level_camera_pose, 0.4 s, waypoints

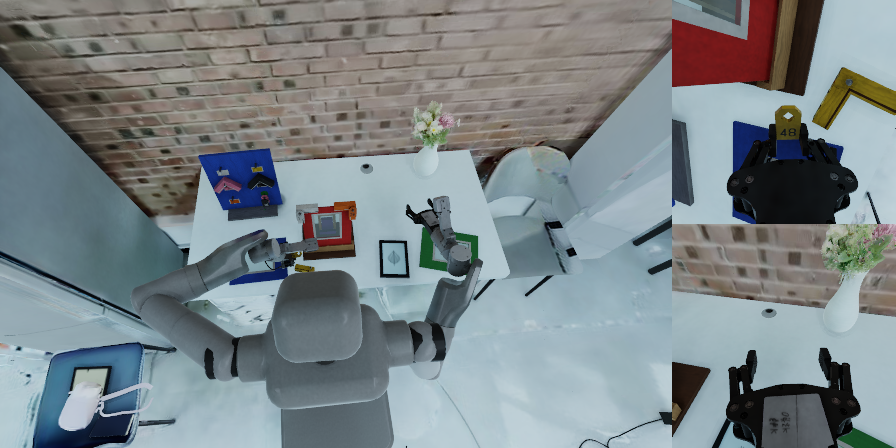R 271 1000 607, -28 28 92, 96 -1 29, 70. L -176 1160 497, 20 92 34, 24 29 -92, 25. Camera 1220, -1 88 47, 100 1 0
R568750402472528592596499529070 L456790374520592534524529408025

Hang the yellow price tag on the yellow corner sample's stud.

L463789370499599513494513401000
